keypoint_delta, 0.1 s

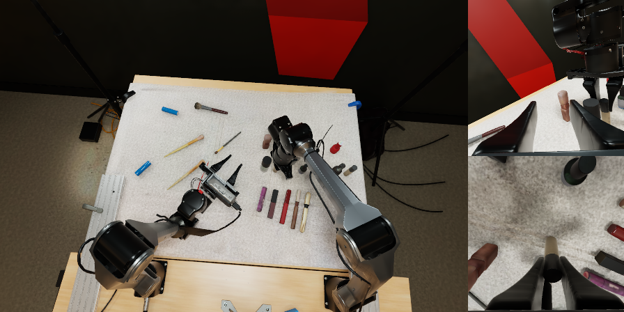R 157 841 282, -2 100 -1, 25 0 -97, 17. L 7 761 261, 64 -5 77, 76 19 -62, 36. Camera 904, 1 94 35, 100 -1 0

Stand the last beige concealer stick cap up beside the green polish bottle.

R501500502507501484499501517 L500500500503501497497499503
